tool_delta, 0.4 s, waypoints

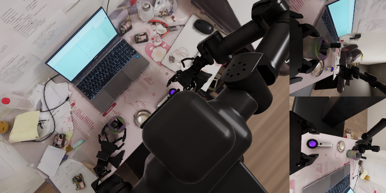R 142 1150 160, -51 70 -51, -71 -1 70, 70. L -137 1163 -9, 31 14 94, 95 0 -32, 83. Camera 1217, 0 99 11, 100 0 0

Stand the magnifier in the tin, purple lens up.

R465497532501499501500 L500500500500500500489
